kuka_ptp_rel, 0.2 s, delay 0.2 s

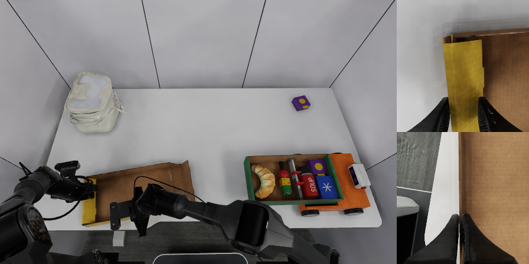R joints 71 136 -106 11 44 -37, 153 221 41, -2 40 -91, 98 17 6, 2. L joints 30 93 -39 -16 41 35, 221 393 37, 7 -14 -99, 13 -98 14, 26. Camera 10 19 856, 49 -1 -87, -1 -100 0

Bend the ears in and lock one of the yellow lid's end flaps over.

R: PTP_REL {A1 0.02, A2 -0.03, A3 0.10, A4 -0.06, A5 -0.18, A6 -0.15}
R: GRIP(0.0)
L: PTP_REL {A1 -0.10, A2 -0.12, A3 0.11, A4 0.42, A5 -0.09, A6 -0.38}
L: GRIP(26.2)
